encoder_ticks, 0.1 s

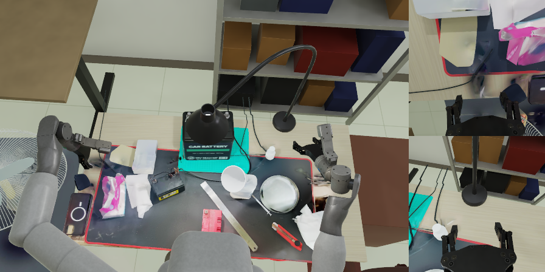R joints 14 24 10 -94 -2 54 38, 573 -335 144, 78 21 -59, 27 -96 1, 72. L joints -76 62 84 -54 -5 -9 -79, 469 496 87, 5 -14 -99, -100 0 -5, 72. Camera 29 24 1251, 44 3 -90, 7 -100 1
2212,2320,2159,978,2027,2663,2484,72,1185,2753,3007,1431,1991,1950,1150,72

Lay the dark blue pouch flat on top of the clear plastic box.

2212,2320,2159,978,2027,2663,2484,72,1145,2776,3094,1407,1997,1853,1180,72
